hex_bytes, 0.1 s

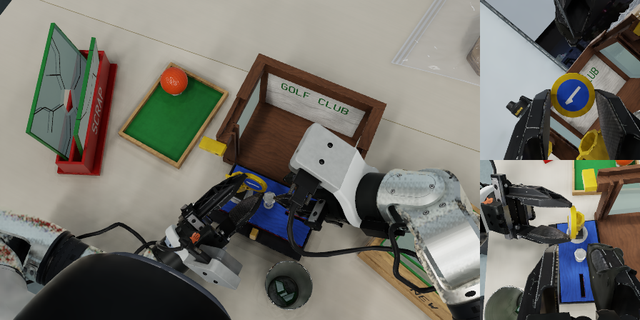R 55 522 165, -68 67 29, 46 9 88, 23. L 9 556 175, 75 -24 62, 54 75 -37, 35. Camera 681, 0 93 36, 100 0 0

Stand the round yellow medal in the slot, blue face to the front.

7FC7FB7FF800800800B807FF7FD7FA800800800B51
